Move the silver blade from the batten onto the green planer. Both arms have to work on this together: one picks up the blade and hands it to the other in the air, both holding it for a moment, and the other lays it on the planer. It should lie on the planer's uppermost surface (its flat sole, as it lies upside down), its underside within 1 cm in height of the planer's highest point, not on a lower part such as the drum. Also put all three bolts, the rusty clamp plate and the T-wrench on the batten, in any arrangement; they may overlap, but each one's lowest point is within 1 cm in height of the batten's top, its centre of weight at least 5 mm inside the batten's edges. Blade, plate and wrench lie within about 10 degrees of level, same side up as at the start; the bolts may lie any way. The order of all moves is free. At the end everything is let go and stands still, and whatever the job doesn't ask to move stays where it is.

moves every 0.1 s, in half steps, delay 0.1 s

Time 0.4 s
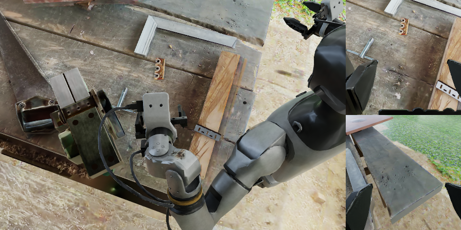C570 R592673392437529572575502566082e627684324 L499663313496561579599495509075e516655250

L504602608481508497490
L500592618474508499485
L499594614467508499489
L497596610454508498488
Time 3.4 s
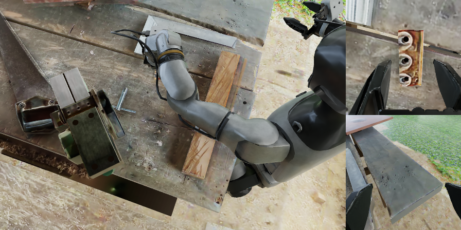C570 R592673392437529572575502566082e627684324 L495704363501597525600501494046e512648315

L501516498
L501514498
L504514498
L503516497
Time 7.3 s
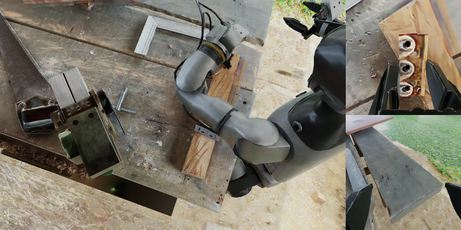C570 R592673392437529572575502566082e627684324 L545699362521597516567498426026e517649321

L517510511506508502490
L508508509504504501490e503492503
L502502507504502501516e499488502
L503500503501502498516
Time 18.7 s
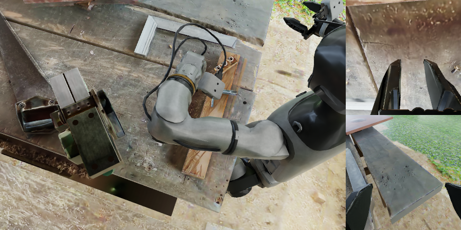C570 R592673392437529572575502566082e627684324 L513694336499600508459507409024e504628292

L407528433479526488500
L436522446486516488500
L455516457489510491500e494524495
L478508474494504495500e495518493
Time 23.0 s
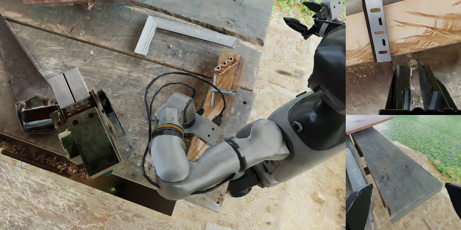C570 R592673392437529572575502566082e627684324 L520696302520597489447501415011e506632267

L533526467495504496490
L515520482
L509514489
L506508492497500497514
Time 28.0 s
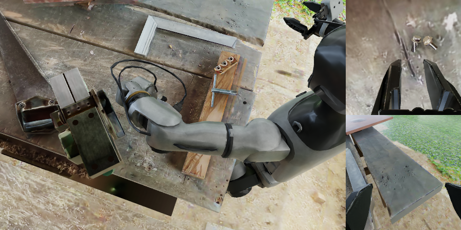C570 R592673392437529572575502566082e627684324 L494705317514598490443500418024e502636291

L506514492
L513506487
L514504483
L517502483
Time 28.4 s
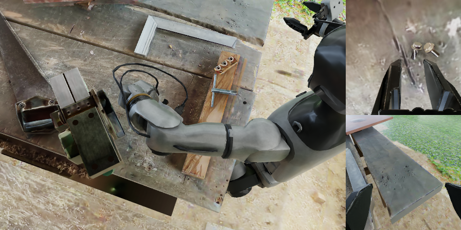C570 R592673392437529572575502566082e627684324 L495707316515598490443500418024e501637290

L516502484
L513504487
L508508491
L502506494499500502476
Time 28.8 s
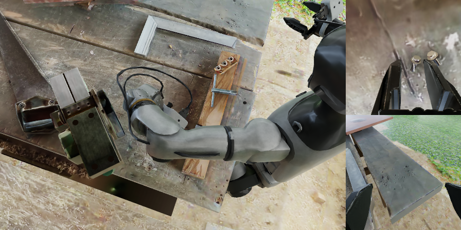C570 R592673392437529572575502566082e627684324 L498707314515598491443501418024e501636287

L498504493497498500476
L499504492497498500490
L499504492497498500490
L501504490497500500490
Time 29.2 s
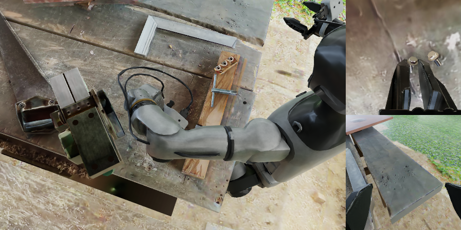C570 R592673392437529572575502566082e627684324 L498707314514599491443500418010e501636287

L499504492
L499502492
L500502494
L500502494
L500502494
L501502496
L501502496
L501502496
L501494496
L501488496
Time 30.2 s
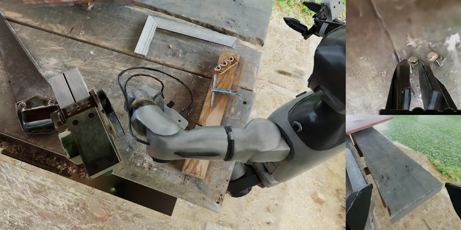C570 R592673392437529572575502566082e627684324 L498707314514599491443500418010e501635286

L506472505498496499490
L515458520501494496490
L546454539501484490491
L573458550497474485491
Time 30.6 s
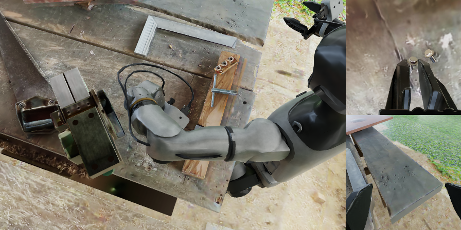C570 R592673392437529572575502566082e627684324 L499703315514598489445498417010e502634286

L611466548495462481491
L631474540493456481490
L638486516491454482491
L630496497492456485491e500508494
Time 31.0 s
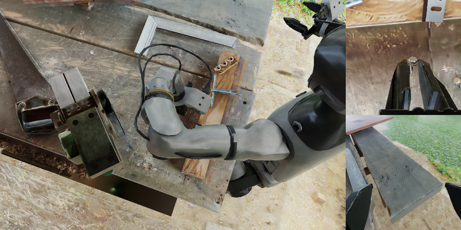C570 R592673392437529572575502566082e627684324 L517698322526596490464500407010e502631287

L594508490495470491491e497514497
L559512498501482496491
L526510509506492500491
L513510506
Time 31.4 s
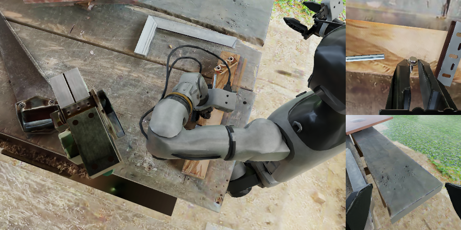C570 R592673392437529572575502566082e627684324 L532700320532594491480498402010e502633287

L506506505503498500514
L503502505503500500514
L503500503503502500510
hold
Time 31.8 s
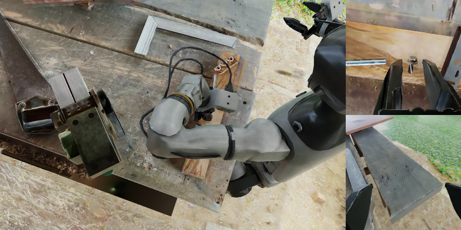C570 R592673392437529572575502566082e627684324 L533701320533594493482499402022e502633287

hold
hold
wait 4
L499496502
L499492502
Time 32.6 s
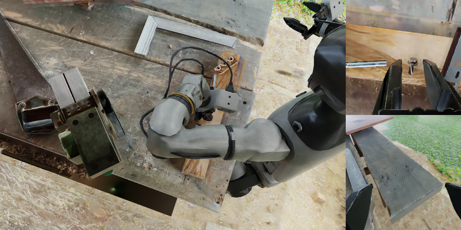C570 R592673392437529572575502566082e627684324 L533701320533594493481500402023e502633287

L499484502
L499476502
L484472497499498502500
L468472494500500503500
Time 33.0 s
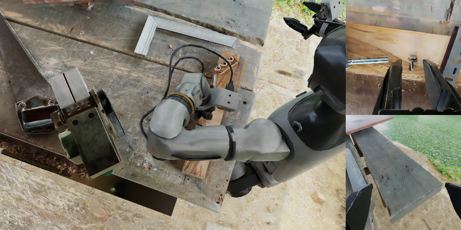C570 R592673392437529572575502566082e627684324 L533698320532594494481500402023e502633286

L435480490500502506500
L409488487502504510500
L382500479503504515505
L368512468501506517505
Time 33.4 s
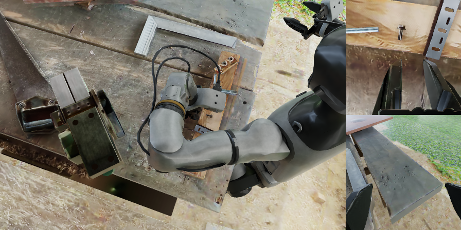C570 R592673392437529572575502566082e627684324 L521695319529596495481500402024e503632280

L377520460501504517500
L391522459501504514500
L423518467502502510500
L445516475501502508500
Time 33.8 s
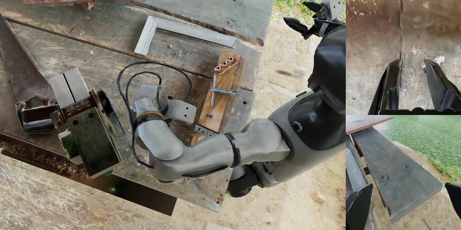C570 R592673392437529572575502566082e627684324 L501698312519598495478500402027e503633276

L472510487
L485504493
L494502498
L497502497
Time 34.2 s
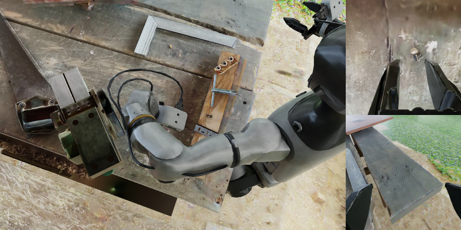C570 R592673392437529572575502566082e627684324 L496699310517599496477500403027e503633276

hold
hold
hold
hold
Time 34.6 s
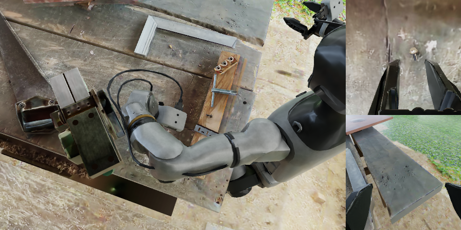C570 R592673392437529572575502566082e627684324 L496700310516599495477499403027e503633276

hold
hold
L503508497
L505516494501496498500
L504530493
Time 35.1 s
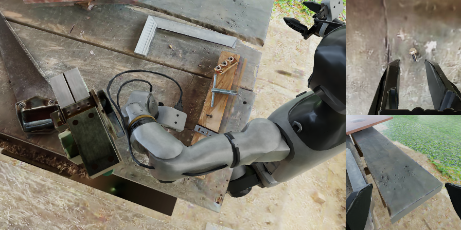C570 R592673392437529572575502566082e627684324 L496700309517598495478499403027e503634276

L502540494
L500536494
L497528497
L496514499500498503473
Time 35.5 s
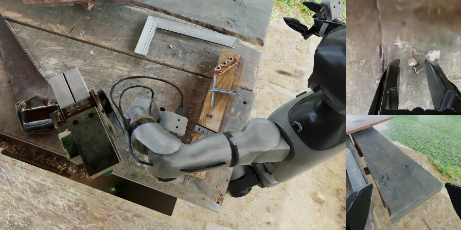C570 R592673392437529572575502566082e627684324 L497707309518598496478500402027e502635278

L496506499499498502473
L497500500500498503487
L497500500502498501491
L499500502500498500491
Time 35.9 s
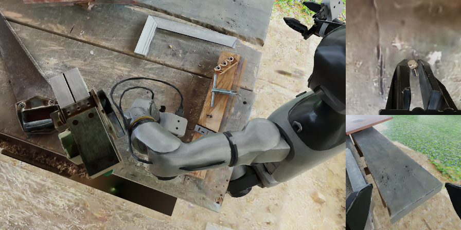C570 R592673392437529572575502566082e627684324 L497708308517598496479499402010e502635278

L497500500500500500491
hold
hold
hold
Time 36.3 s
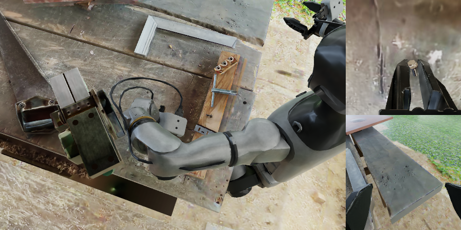C570 R592673392437529572575502566082e627684324 L496708308517598496479500402010e502635278

hold
L500496500
L500490500
L507476495498502499491
L514464493500504494491
L538460477497510485491
L559458461495516475491
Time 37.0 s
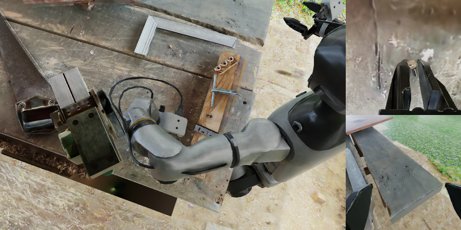C570 R592673392437529572575502566082e627684324 L497704307518598494479498402010e503634275

L588464438491522464491
L607470425491528458491
L606482427491526461491
L597492430491524467491
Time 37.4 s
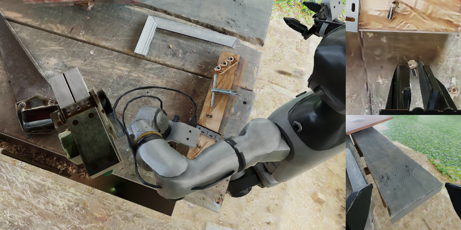C570 R592673392437529572575502566082e627684324 L511699296535593487469498405010e506633268

L570504451495518478491
L545512465496514486491
L523514482498508493491
L512512489498504496491
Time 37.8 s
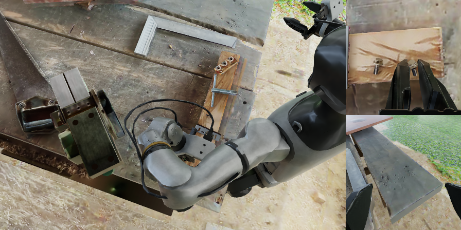C570 R592673392437529572575502566082e627684324 L521699288545587481461500408010e508633264

L508508494497504497514
L506504492497502497514
L505502494497502497510
L505500494
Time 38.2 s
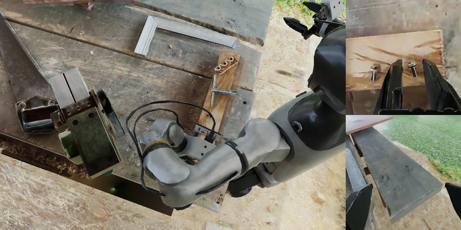C570 R592673392437529572575502566082e627684324 L522701288545587480460500408022e507633265

L505500494
L505500494
L504500495
hold
hold
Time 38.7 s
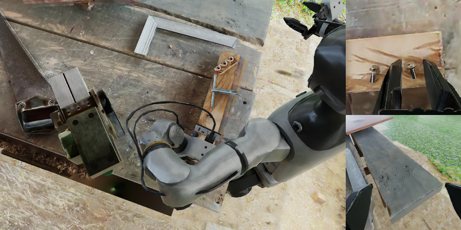C570 R592673392437529572575502566082e627684324 L523701287546586479459499409022e507633265

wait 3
L500496500
L500492500
L499484502
L499476507
L499468526504494498500
L501462540504488495500
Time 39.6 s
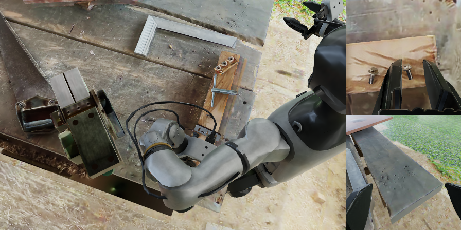C570 R592673392437529572575502566082e627684324 L523698286546586478459498409022e508633264

L501458571503478490509
L500454594503472487509
R487502484496490499500 L499448619504462483513
R476502467490480497500 L499444635504454483509
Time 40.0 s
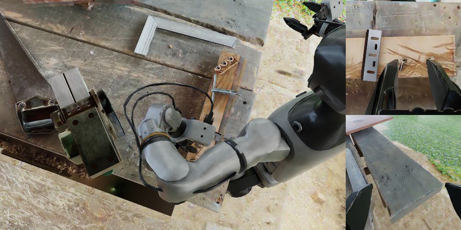C570 R592673391436529571575502566082e627684325 L523691298554583483469501405032e506633268

R452504436482460490492 L500440643507450482509
R434508414476442485492 L499436645506450484505
R428510403475430479490 L496440630507454485500
R430516400477426475493 L497444615507458488500e494502545
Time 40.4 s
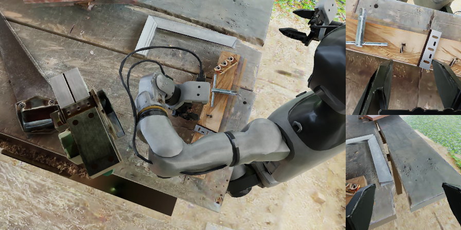C570 R584673381424541551557504582074e631680329 L524683321564577498494503400043e503632279

R435518404482424472492 L495454587508468491500e497504529
R438520406487422468494 L498460568508476494500
R444522411493424468492e509440565 L495468543510486498500
R447524414496424468495e494438566 L496478523507492501500
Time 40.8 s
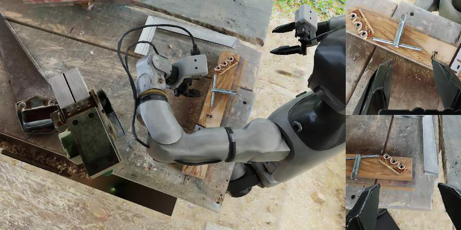C570 R573676364419559509514503599064e634672340 L524678333567574509511503401043e502633285

R450524416500424469493 L497482516507498501500
R452524423503424471495 L497482513507498501500
R459526427510424472493 L497482513507498501500
R463526435515424473495 L497482513507498501500
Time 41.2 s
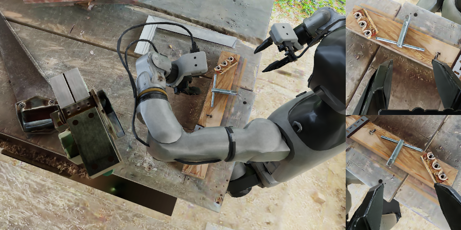C570 R564679350436573475466502594056e629661352 L524677334567574511513503401043e502633285

R465526442519426477494 L498488509
R464526444521426478495 L498492506
R464526446523426482494 L500496503
R465524452526426485500
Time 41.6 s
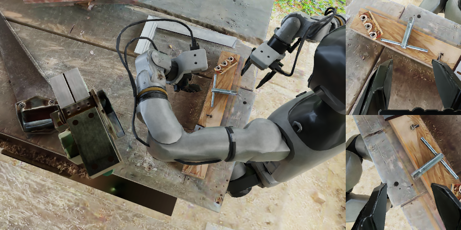C570 R557683337463584459425500567048e616654359 L524676336567573513513506401043e502632285

R465522455527426489495
R464520459528426492500
R462518461528426498500
R460516464528426500500e413456479
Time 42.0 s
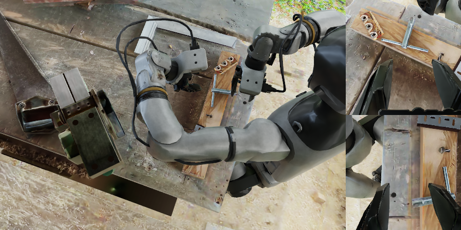C570 R552687327490591461403499523043e599648360 L524676336567573513514506401043e502632285

R460514464529426503500e417454472
R461516462526426503500
R462516461520424507500
R459512468524424512500
